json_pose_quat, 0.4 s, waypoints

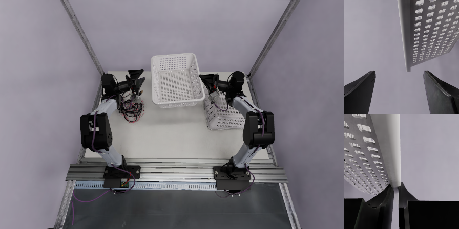R 450 -126 296, 20 98 -1, 0 1 100, 8. L 456 195 300, 37 -93 1, 5 1 -100, 63. Camera -174 28 972, 50 0 -87, 1 -100 0
{"right": {"position": [0.450, -0.126, 0.296], "rotation": [0.070, 0.073, 0.706, 0.701], "gripper": 0.008}, "left": {"position": [0.456, 0.195, 0.300], "rotation": [0.151, -0.115, 0.696, -0.693], "gripper": 0.063}}

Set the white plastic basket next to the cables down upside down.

{"right": {"position": [0.455, -0.131, 0.296], "rotation": [0.076, 0.085, 0.705, 0.700], "gripper": 0.000}, "left": {"position": [0.453, 0.196, 0.289], "rotation": [0.120, -0.128, 0.698, -0.694], "gripper": 0.064}}
